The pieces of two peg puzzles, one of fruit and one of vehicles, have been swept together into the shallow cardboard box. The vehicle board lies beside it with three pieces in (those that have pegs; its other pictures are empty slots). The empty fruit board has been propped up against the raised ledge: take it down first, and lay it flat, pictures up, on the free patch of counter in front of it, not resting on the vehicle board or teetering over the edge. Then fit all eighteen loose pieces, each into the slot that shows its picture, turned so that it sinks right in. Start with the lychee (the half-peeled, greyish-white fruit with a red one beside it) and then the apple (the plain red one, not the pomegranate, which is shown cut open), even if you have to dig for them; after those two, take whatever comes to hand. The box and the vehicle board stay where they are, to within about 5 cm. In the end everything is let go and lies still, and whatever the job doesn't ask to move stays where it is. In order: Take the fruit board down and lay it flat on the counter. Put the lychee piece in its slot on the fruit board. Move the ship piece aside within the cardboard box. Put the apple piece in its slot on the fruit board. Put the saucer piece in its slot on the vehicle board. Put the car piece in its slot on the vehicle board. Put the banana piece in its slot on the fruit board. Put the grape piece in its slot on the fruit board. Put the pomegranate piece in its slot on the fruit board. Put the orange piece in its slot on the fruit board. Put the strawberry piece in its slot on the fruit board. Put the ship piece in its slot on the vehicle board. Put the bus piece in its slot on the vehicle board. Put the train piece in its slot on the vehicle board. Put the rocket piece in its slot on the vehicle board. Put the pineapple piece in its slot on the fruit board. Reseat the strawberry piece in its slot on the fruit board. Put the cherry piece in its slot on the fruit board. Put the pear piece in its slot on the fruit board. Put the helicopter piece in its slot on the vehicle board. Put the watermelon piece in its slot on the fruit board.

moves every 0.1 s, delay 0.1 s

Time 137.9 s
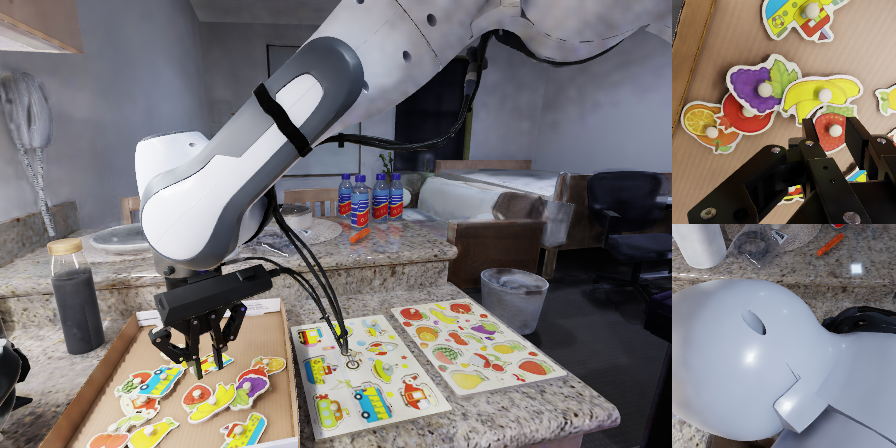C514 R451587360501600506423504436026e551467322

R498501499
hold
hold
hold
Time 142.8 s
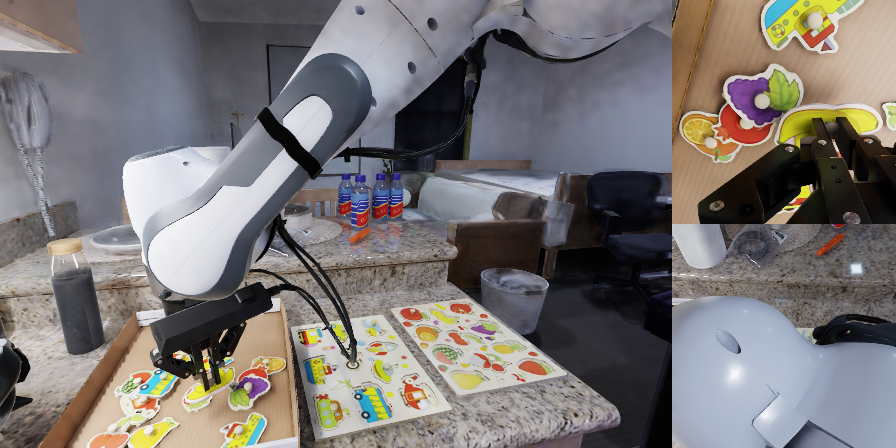C514 R452590358501599511423508437012e550467320

R498485495489498500490
R496491494492498500490
R496496493494498500490
R496497494495498499490
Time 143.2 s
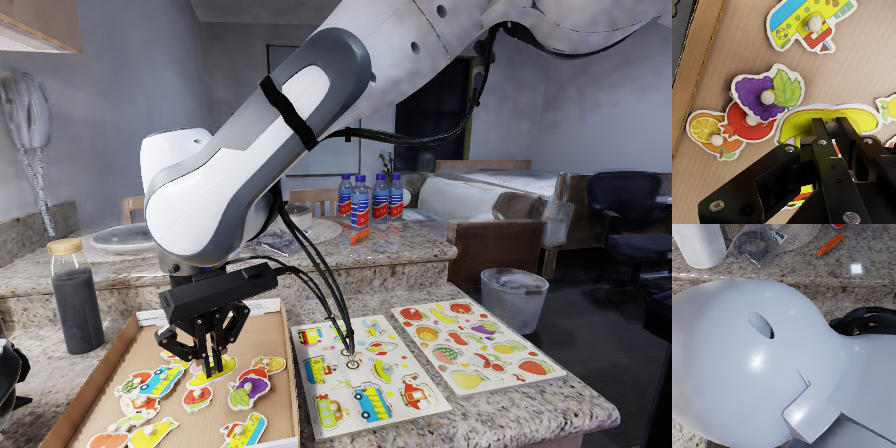C514 R453586359501600505423503437012e553466321

R496498495495498499490
R496498495495499499490
R496498496495499500490
R495498498496499500490
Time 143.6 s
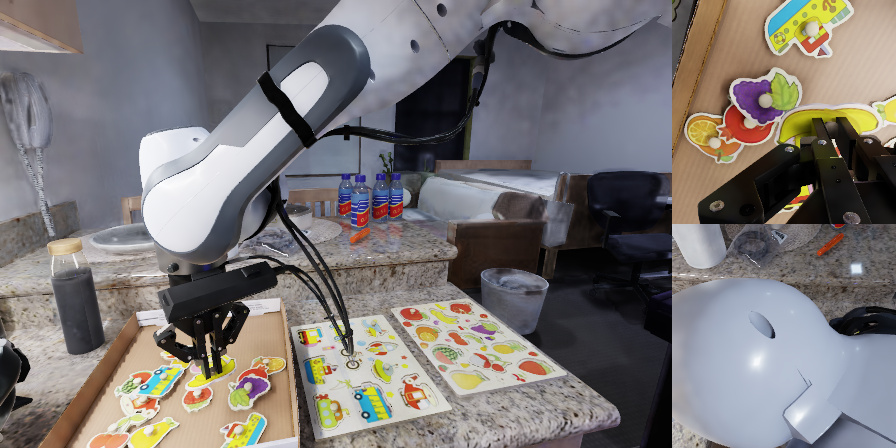C514 R453585357501600503423503436012e553466321

R496500499
R497502500
R497504499
R498504500
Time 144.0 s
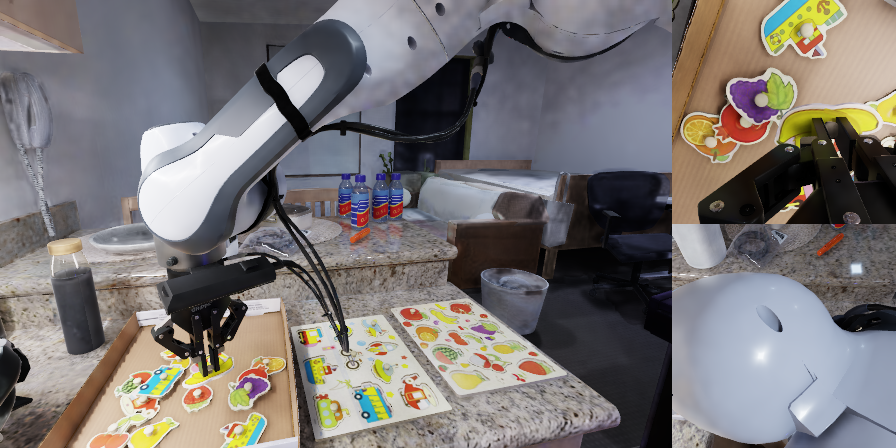C514 R452585357501600500424501435012e553466322

R499502500
hold
hold
hold
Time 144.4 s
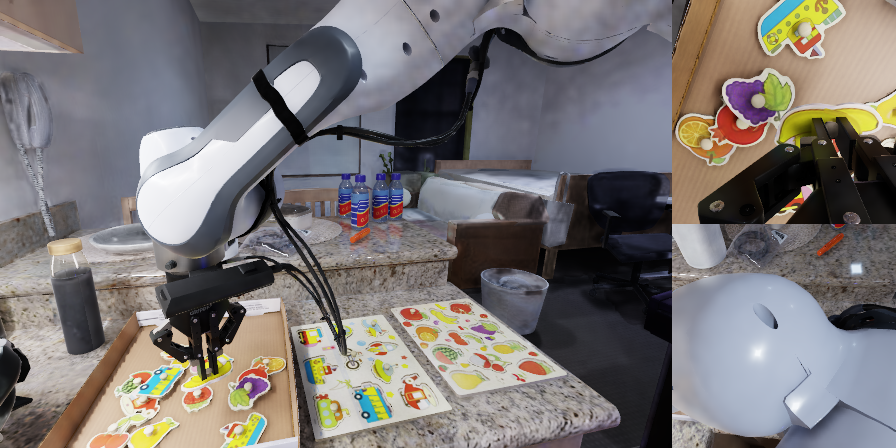C514 R451586357501600499424501435012e552467323

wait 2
R506499503501502500490
R511499506501505500490
R525499514501511500490
R538499521501517500490
R554499528502524500490
R563497533503528501490
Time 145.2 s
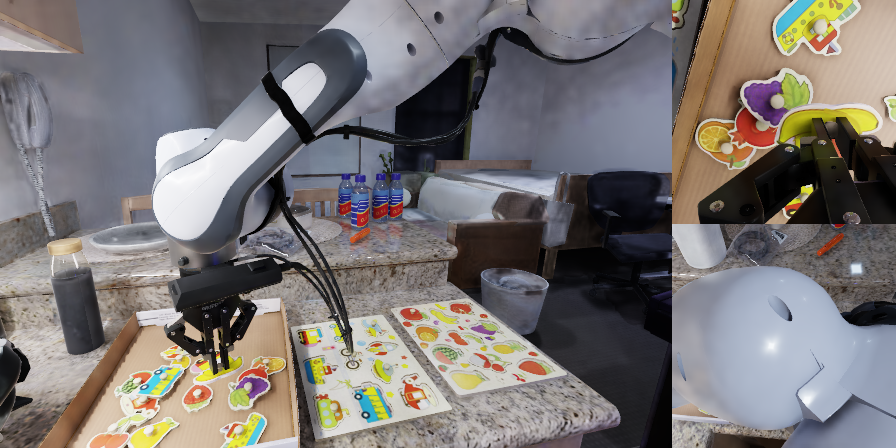C514 R457586362502600499418501443012e554466323

R568496534503531501490
R570496533503531502490
R570496532504532502490
R570497531504532502490
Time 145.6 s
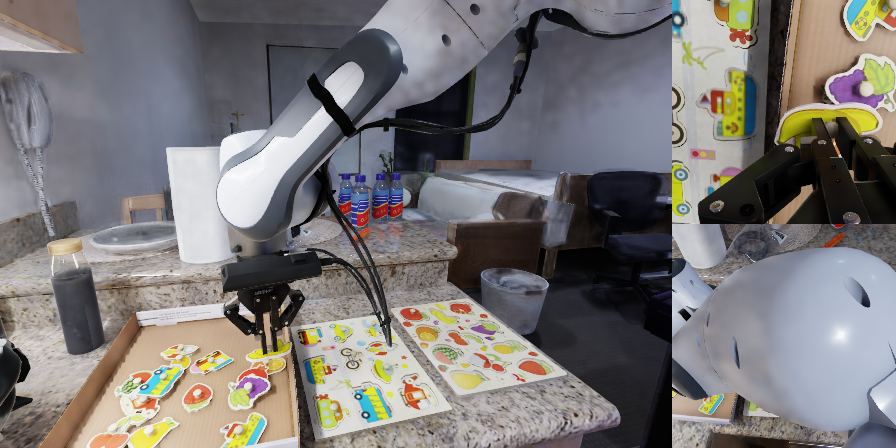C514 R474586374503600498405502468012e561461322

R569497530504532502490
R568497529504532502490
R568497530504532502490
R567497530504532502490
